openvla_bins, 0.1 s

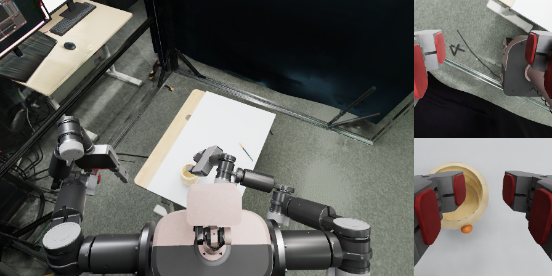R -76 133 1337, -38 13 92, 55 -76 34, 52. L -419 181 1109, -1 54 84, 100 1 1, 105. Camera 1324, 1 -54 -84

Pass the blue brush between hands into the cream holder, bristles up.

130 127 126 128 129 128 126 128 128 128 128 128 128 255
